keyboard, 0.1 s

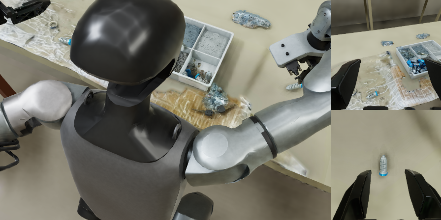R 281 627 400, -9 100 -4, -25 1 97, 41. L -251 450 462, 68 27 68, 71 -3 -70, 82. Camera 680, -1 90 44, 100 1 0

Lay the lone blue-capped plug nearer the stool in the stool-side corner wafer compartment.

R> d3 f2 s2 x1
